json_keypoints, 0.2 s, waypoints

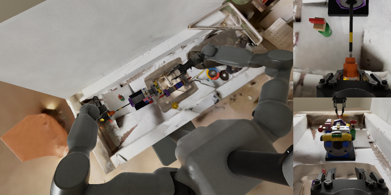R 452 -147 140, 3 88 -47, 100 -3 0, 46. L 450 385 118, 0 -14 -99, -100 2 0, 32. Camera 264 182 1069, 16 -9 -98, -52 -85 0
{"right": {"points": [448.5, -253.0, 196.6, 419.2, -146.1, 139.9, 485.4, -148.4, 140.1]}, "left": {"points": [450.5, 402.6, 236.6, 424.2, 386.0, 117.8, 476.0, 384.7, 117.9]}}

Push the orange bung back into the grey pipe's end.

{"right": {"points": [448.6, -253.3, 196.8, 419.6, -146.5, 139.8, 485.5, -148.9, 139.9]}, "left": {"points": [450.9, 397.2, 237.1, 440.5, 379.7, 118.4, 460.5, 379.1, 118.4]}}
